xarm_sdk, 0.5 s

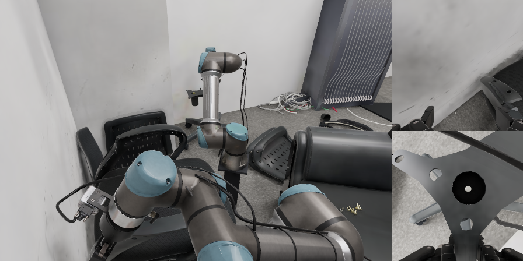R 239 -1192 403, -10 5 -99, 96 -25 -11, 31. L 256 387 746, 48 1 -88, -1 -100 -2, 88. Camera -29 683 1322, 17 -80 -57, -98 -21 0
right.set_servo_cartesian([238.5, -1191.9, 403.4, -173.6, -1.1, 75.2])
right.set_gripper_position(300)
left.set_servo_cartesian([256.3, 386.5, 746.4, -178.6, -28.8, -1.3])
left.set_gripper_position(850)

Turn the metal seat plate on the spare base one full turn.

right.set_servo_cartesian([221.2, -1182.2, 404.1, -173.5, 0.3, 60.9])
right.set_gripper_position(1)
